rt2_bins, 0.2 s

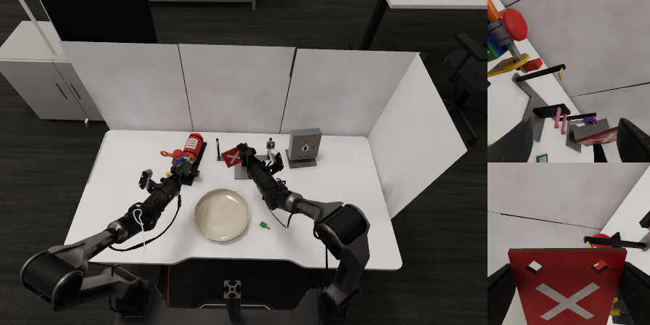R 419 -21 221, 85 49 -21, -8 -27 -96, 78. L 333 172 231, 89 -35 -29, 13 -42 90, 62. Camera -153 -35 1028, 55 2 -83, 5 -100 1

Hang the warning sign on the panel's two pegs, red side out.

0 139 97 118 88 121 132 71 135 145 113 174 131 119 139
